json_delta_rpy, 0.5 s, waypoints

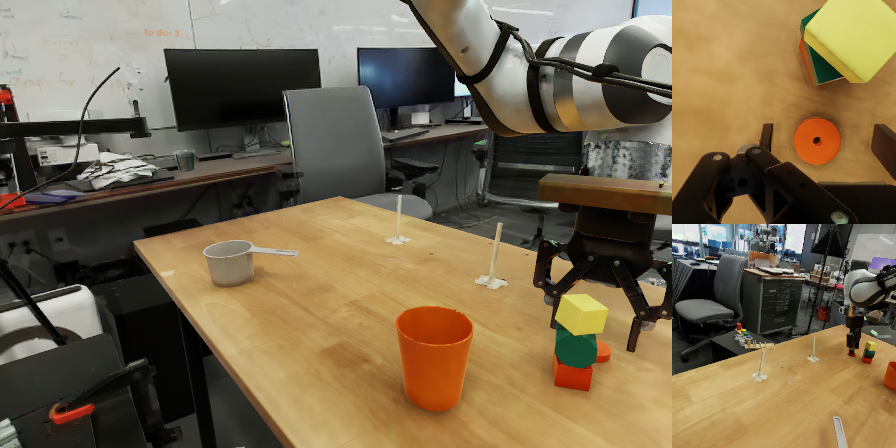R 664 -142 27, -28 -8 -96, -25 97 -1, 75. Camera 194 -352 313, 50 81 -30, 84 -54 -5

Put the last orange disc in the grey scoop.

{"arm": {"position": {"x": 4.3, "y": -0.8, "z": -12.5}, "rotation": {"roll": 0.7, "pitch": -0.3, "yaw": 0.6}, "grip": 0.84}}
